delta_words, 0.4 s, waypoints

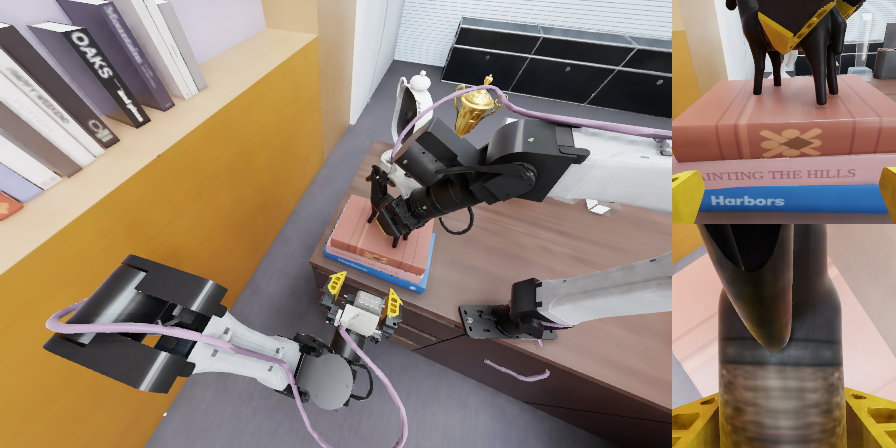R 127 371 278, -30 88 37, 79 1 61, 50. L 63 429 146, 36 -1 93, 93 1 -36, 91. Camera 545, 1 82 57, 100 -1 0

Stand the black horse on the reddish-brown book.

R right 3 away 1 tipaway 1 open 30 L open 1
